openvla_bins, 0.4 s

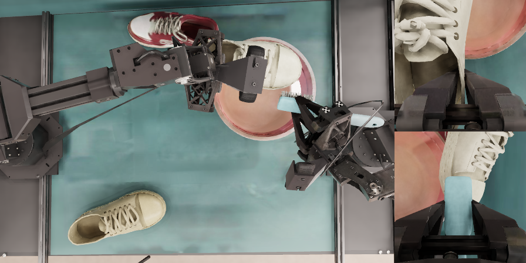R 210 -51 614, -45 -72 52, 0 -58 -81, 31. L 41 -125 639, 32 -10 94, -14 98 16, 3. Camera 854, 0 -3 -100

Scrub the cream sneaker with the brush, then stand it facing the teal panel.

125 135 138 185 129 118 0 133 130 121 126 132 134 0
